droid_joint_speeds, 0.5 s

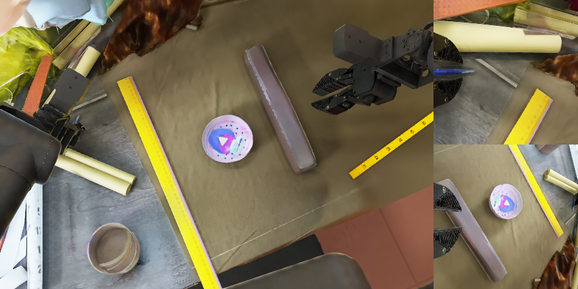R joints -53 -86 74 -121 -56 35 28, 357 -271 178, 18 50 -85, 85 -51 -11, 21. L joints -63 34 -86 -73 46 51 -10, 545 202 30, 31 -12 -94, -78 -59 -18, 18. Camera 154 30 1158, 20 -9 -98, -40 -92 0

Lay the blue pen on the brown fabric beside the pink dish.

[0.00, 0.00, 0.00, 0.00, 0.00, 0.00, 0.00, 0.79, 0.05, -0.08, 0.03, 0.13, -0.01, -0.04, 0.04, 1.00]
